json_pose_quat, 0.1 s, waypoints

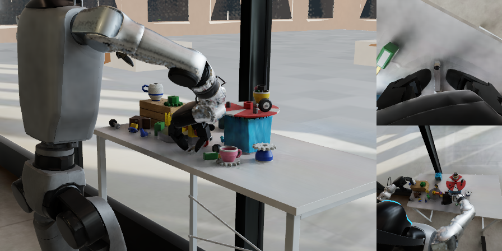R 296 -89 13, 16 4 -99, -34 94 -1, 22, tips -25 65 124, -24 92 117, -53 38 50. L 327 166 209, -6 -60 -80, 85 -45 27, 36, tips 22 60 122, 25 101 125, 50 39 48. Camera -589 -1060 372, 65 72 -22, 74 -67 1
{"right": {"position": [0.296, -0.089, 0.013], "rotation": [0.081, -0.171, 0.982, 0.008], "gripper": 0.022, "thumb": [-0.025, 0.065, 0.124], "index": [-0.024, 0.092, 0.117], "middle": [-0.053, 0.038, 0.050]}, "left": {"position": [0.327, 0.166, 0.209], "rotation": [0.260, 0.832, 0.457, -0.178], "gripper": 0.036, "thumb": [0.022, 0.060, 0.122], "index": [0.025, 0.101, 0.125], "middle": [0.050, 0.039, 0.048]}}

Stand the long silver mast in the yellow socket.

{"right": {"position": [0.295, -0.090, 0.009], "rotation": [0.079, -0.172, 0.982, 0.003], "gripper": 0.000, "thumb": [-0.024, 0.073, 0.122], "index": [-0.022, 0.087, 0.115]}, "left": {"position": [0.327, 0.167, 0.209], "rotation": [0.258, 0.831, 0.458, -0.180], "gripper": 0.043, "index": [0.024, 0.100, 0.125]}}
